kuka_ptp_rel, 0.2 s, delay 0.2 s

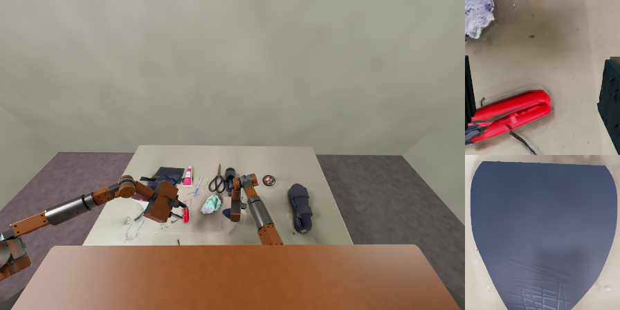R joints 120 -119 -86 -49 -27 83 110, 389 -9 40, -1 1 -100, -100 6 1, 88. L joints -106 -49 147 -110 -58 63 47, 353 257 137, -6 -50 -86, -99 11 0, 49. Torso joints 106. Base. Camera 58 -1 893, 65 1 -76, 0 -100 -1

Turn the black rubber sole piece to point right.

R: PTP_REL {A1 0.25, A2 0.21, A3 0.00, A4 0.84, A5 0.08, A6 -0.86, A7 0.26}
L: GRIP(48.0)
